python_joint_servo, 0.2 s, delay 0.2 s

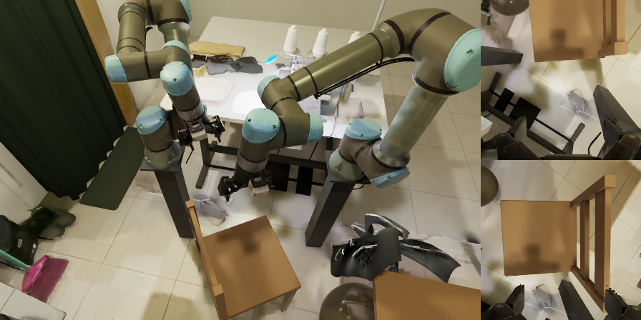R joints 203 -91 110 -118 -93 91, -303 31 213, -1 15 -99, -38 91 14, 88. L joints -73 -132 130 -82 -80 -185, -117 164 229, 14 -13 -98, -35 92 -17, 88. Camera -765 -1 959, 63 5 -78, 8 -100 0
right.servo_j([3.539, -1.580, 1.923, -2.063, -1.629, 1.584])
right.gripper.move(0.088)
left.servo_j([-1.282, -2.311, 2.273, -1.435, -1.402, -3.222])
left.gripper.move(0.088)

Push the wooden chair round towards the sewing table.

right.servo_j([3.570, -1.524, 1.891, -2.091, -1.624, 1.606])
left.servo_j([-1.338, -2.285, 2.296, -1.488, -1.408, -3.288])
